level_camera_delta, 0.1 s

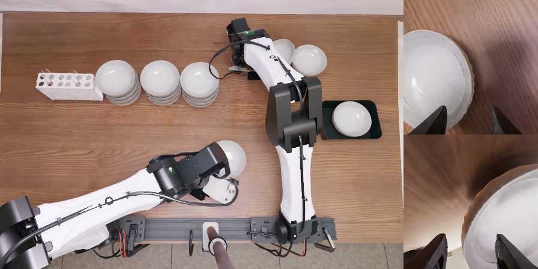R 236 734 443, 65 72 23, 8 -37 92, 39. L 36 699 83, 42 90 12, -39 29 -87, 37. Camera 785, 1 96 28, 100 -1 0

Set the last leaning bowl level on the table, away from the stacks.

R506504499500501500499 L500500500500500500501
